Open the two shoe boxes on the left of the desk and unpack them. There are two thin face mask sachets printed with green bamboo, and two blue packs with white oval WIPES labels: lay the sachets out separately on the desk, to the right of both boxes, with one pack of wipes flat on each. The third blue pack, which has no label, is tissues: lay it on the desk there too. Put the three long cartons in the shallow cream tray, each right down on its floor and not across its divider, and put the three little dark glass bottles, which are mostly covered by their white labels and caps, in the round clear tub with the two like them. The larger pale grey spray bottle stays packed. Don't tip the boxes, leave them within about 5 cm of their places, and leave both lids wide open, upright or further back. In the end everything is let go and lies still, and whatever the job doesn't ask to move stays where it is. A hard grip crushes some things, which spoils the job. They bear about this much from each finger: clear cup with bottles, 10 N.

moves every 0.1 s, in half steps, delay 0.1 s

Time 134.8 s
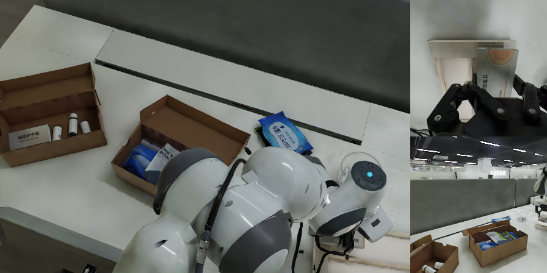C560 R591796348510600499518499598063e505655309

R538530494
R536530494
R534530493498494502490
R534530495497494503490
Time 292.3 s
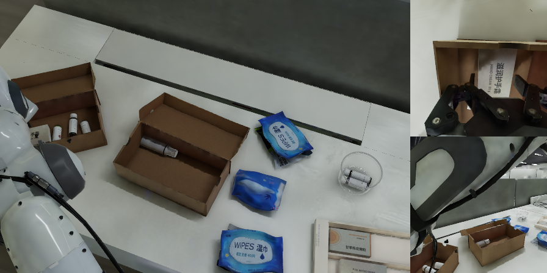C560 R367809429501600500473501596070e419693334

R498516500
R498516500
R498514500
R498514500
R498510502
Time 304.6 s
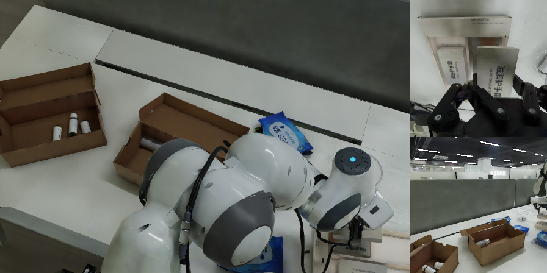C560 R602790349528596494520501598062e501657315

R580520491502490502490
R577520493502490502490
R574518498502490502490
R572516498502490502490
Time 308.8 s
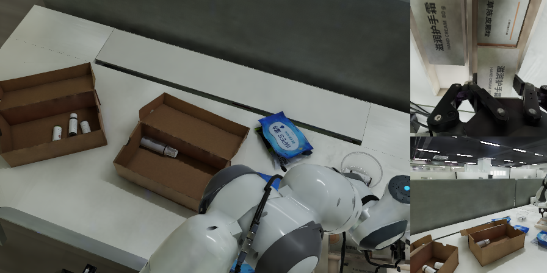C560 R627805343526596495515501599062e521676313

R487498503
R489500502502500502490
R490502498502502509490
R495504497503502521490
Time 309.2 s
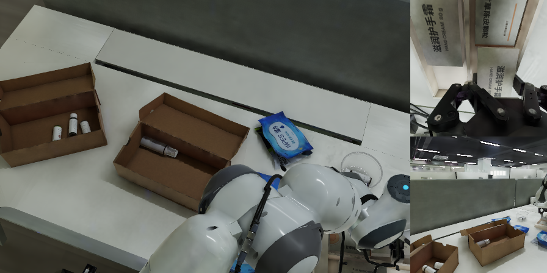C560 R626805344525597495515501599062e521676312

R503504497508500530490
R513504497508500537490
R519508496510500539490
R520510500506500526490
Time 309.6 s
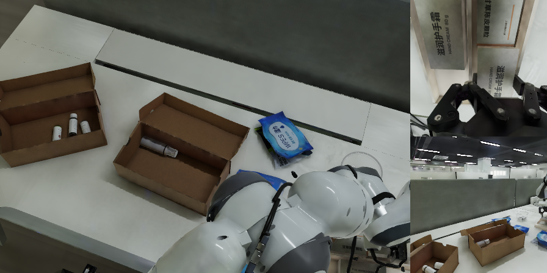C560 R624805342507600498516501599062e525678309

R518512504505500513490
R511514507
R504512509
R501506506
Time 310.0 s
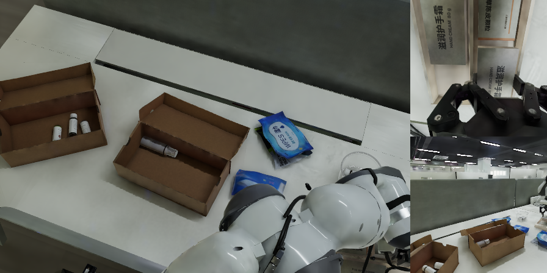C560 R626806342501600500516499599062e529682306

R502502502
hold
hold
hold
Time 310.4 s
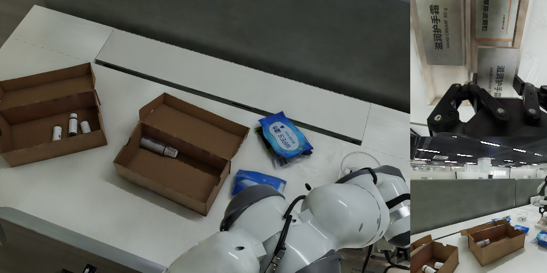C560 R627806343501600501515499599062e529683306

hold
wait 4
R500500500498500500514
R500500500498500500512
R500500500498500500512
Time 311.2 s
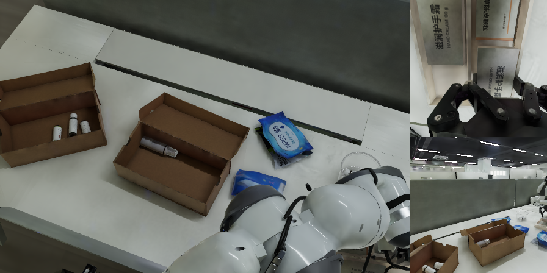C560 R627806343501600501516499599065e529683306

R500500500498500500507
hold
hold
hold
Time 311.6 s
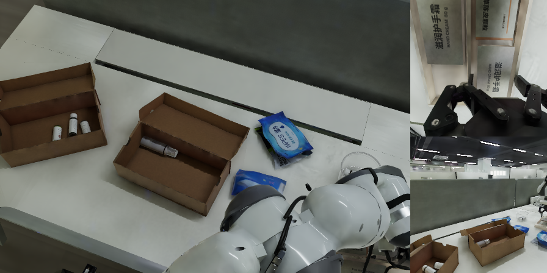C560 R627806343500600500515500599074e529683306

hold
hold
hold
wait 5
R494478501500494500500
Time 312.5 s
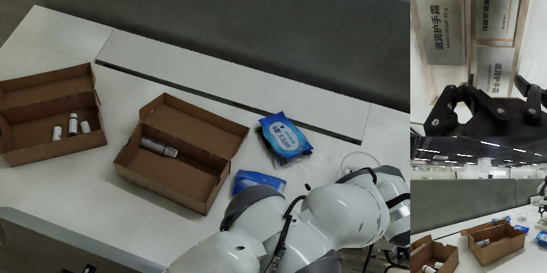C560 R627806343501600500515500599074e529682306

R487456503500488500500
R469444511500482500500
R447438515502476502500
R424446518502474502500
R408456516501472504500
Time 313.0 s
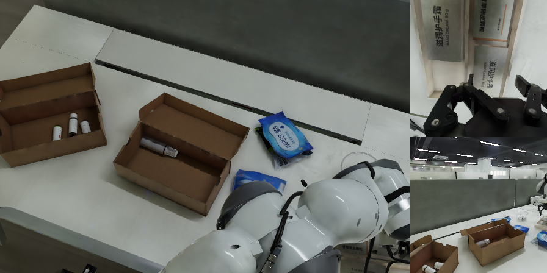C560 R625801346502600499508501600074e526678307

R398466514502474502500
R398474516504474501500
R393476519504472501500
R387476520504472501500
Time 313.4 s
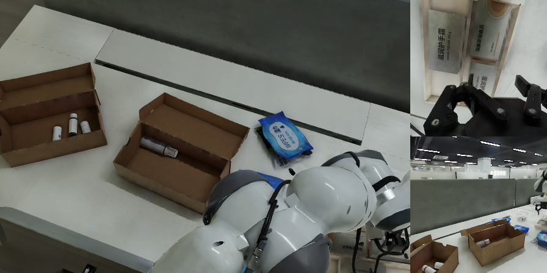C560 R613798351500600498498502600074e521671308

R385474521504470499500
R405474513504476499500
R410474510506478499500
R414474509506478499500
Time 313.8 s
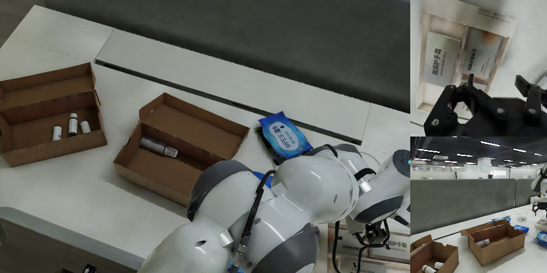C560 R601797355500600498488502599074e516665309

R411474511506476499500
R407474514504474499500
R404474517505474497500
R404474517505474497500
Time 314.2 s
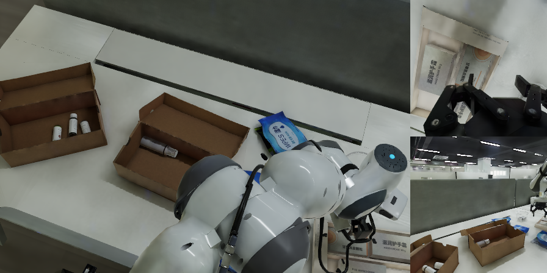C560 R591795359500600498480502598074e511660309

R398474518505472497500
R394474517504472499500
R389472518506470499500
R411474511506476499500
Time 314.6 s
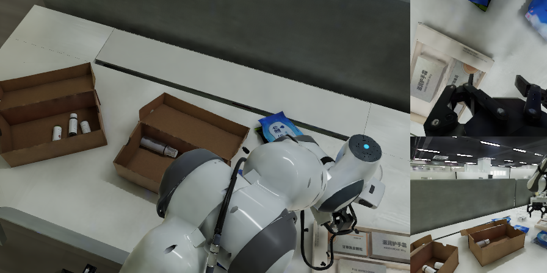C560 R580794363500600498471502596074e506656309

R418474508505478497500
R421476507505478497500
R416476510505476497500
R411476513504474499500
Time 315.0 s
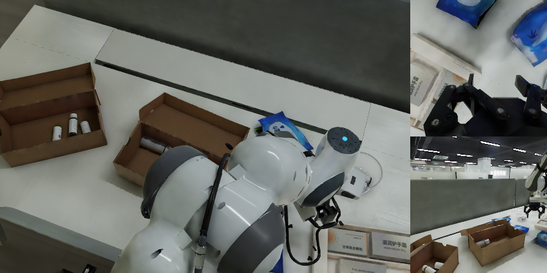C560 R568792367500600498462502592074e501652309

R409476514506474499500
R409476514507474497500
R411476513507474497500
R411476511505474497500
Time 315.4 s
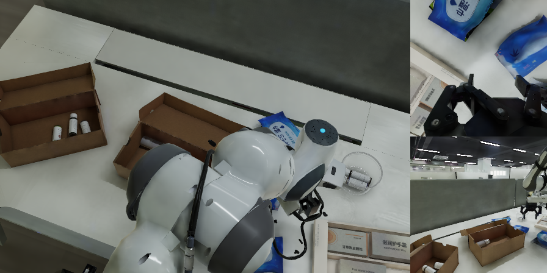C560 R556791371500600498453501588074e496649308

R411476511504474499500
R413476511504476499500
R413476511507476497500
R413478511507476497500
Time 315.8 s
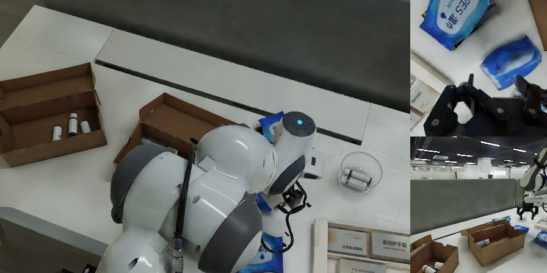C560 R546790375499600498446501584074e492646308

R413478511505476497500
R413478511505476497500
R415480514504476499500
R415480514504476499500
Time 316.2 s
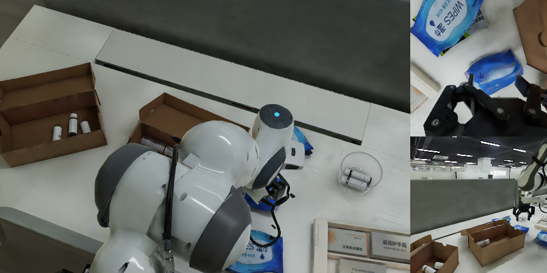C560 R534788380500600498437501577074e488644308

R417482512504478499500
R417484512505478497500
R417484512505478497500
R417484512507478497500
